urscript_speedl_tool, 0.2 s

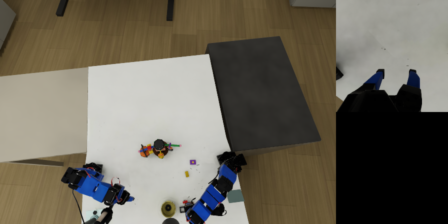R 76 837 -133, -3 100 -2, 20 -1 -98, 22. L -186 801 -75, 3 100 -2, 86 -4 -51, 45. Camera 894, -1 94 33, 100 1 0

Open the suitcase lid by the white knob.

speedl(in_tool([0.005, 0.000, 0.005, -0.04, -0.06, -0.04]), a=5) # right
rq_move(204) # right
speedl(in_tool([0.000, 0.000, 0.000, 0.00, 0.00, 0.00]), a=5) # left
rq_move(153) # left
